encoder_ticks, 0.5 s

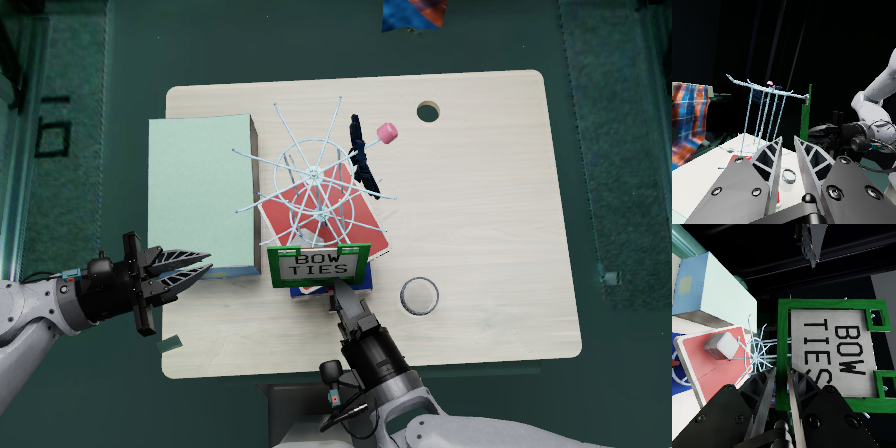R joints -95 -31 14 -132 -46 51 -29, 261 -45 345, 90 38 -19, 22 -5 97, 12. L joints 112 -21 -73 -105 -66 -17 -55, 289 126 392, 27 -96 -1, -93 -26 26, 14. Camera 149 -38 1163, 23 -1 -97, -5 -100 0
966,1693,2207,551,1523,2623,1723,12,3318,1804,1213,854,1300,1850,1422,14

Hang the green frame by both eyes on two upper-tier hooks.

950,1678,2241,575,1514,2600,1735,0,3318,1804,1213,854,1300,1850,1422,13
